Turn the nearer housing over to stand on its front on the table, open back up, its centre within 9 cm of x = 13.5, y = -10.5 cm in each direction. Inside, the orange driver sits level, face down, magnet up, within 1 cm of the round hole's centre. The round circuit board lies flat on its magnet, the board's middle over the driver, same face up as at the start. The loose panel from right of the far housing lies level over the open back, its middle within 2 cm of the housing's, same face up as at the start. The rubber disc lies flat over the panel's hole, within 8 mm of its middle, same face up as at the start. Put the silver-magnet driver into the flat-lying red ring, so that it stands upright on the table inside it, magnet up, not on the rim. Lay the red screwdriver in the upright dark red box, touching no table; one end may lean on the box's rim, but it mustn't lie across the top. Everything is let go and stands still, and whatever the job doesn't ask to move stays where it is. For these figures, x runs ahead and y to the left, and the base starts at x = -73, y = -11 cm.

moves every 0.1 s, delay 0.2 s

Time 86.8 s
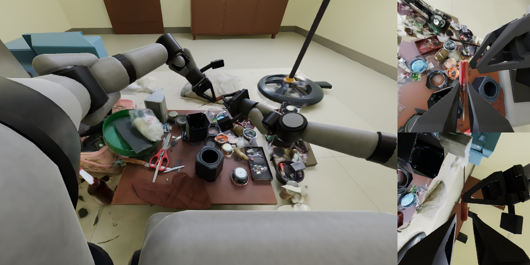C545 R524584376444523579460409498028e613553279 L518589378565573480502472404013e450537306

R498502508
R498501508
R498500506
R499500506
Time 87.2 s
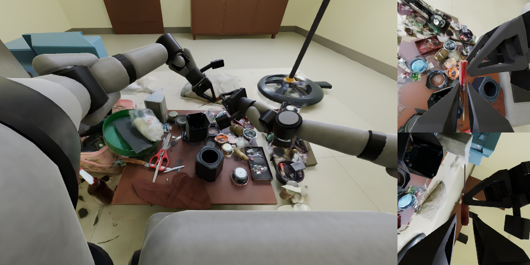C545 R524585379444524579460408499028e612555281 L518589378565573480502472404013e450537306

R499500506
R500500505499500500472
R500499502499500500472
R500500501499500500487
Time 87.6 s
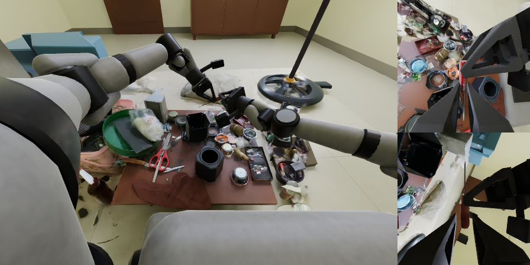C545 R523585381444524579460408499021e611556283 L518589378565573480502472404013e450537306

R500500501499500500488
R500500501499500500488
hold
hold
hold
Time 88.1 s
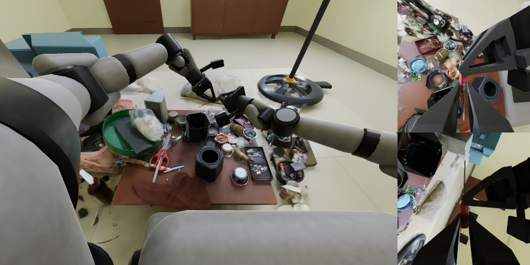C545 R523585381444524579460408499013e611556283 L517589378565573480502472404013e450537306

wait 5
L500502499
hold
hold
hold
L500501500500500500531
L500501500500500500531
L500501500500500500524
